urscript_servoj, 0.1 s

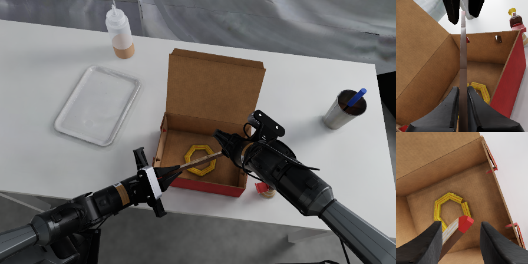R joints 36 87 -61 -13 47 77, 271 -71 178, 41 18 -89, -34 -88 -33, 36. L joints -45 65 -13 14 -26 15, 206 66 154, 61 -71 -35, -78 -45 -44, 7. Camera -2 14 851, 42 2 -91, 14 -99 5
servoj([0.6306, 1.5105, -1.0733, -0.2224, 0.8215, 1.3509]) # right
rq_move(164) # right
servoj([-0.7914, 1.1279, -0.2354, 0.2524, -0.4537, 0.2550]) # left
rq_move(238) # left

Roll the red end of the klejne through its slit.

servoj([0.6219, 1.5413, -1.0857, -0.2208, 0.8115, 1.3624]) # right
rq_move(195) # right
servoj([-0.7914, 1.1279, -0.2354, 0.2507, -0.4537, 0.2552]) # left
rq_move(255) # left
